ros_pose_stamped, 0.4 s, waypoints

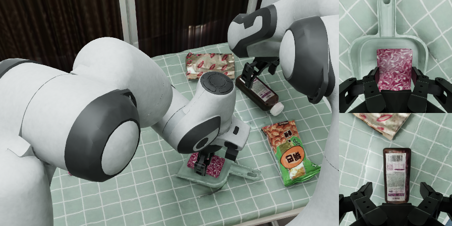R 596 -353 81, 0 0 -100, 44 -90 0, 85. L 378 -145 39, 1 -1 -100, -83 56 -1, 55. Camera -145 49 1019, 58 -10 -81, -18 -98 0
right_pose: {position: {x: 0.5959, y: -0.3533, z: 0.0809}, orientation: {x: -0.974, y: -0.228, z: 0.001, w: 0.001}}
right_gripper: {position: 0.0849}
left_pose: {position: {x: 0.3779, y: -0.1447, z: 0.0389}, orientation: {x: -0.470, y: 0.883, z: -0.004, w: 0.001}}
left_gripper: {position: 0.0552}

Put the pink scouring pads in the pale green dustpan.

right_pose: {position: {x: 0.5960, y: -0.3534, z: 0.0808}, orientation: {x: -0.974, y: -0.228, z: 0.000, w: 0.001}}
right_gripper: {position: 0.0850}
left_pose: {position: {x: 0.3841, y: -0.1524, z: 0.0211}, orientation: {x: -0.471, y: 0.882, z: -0.001, w: -0.001}}
left_gripper: {position: 0.0442}
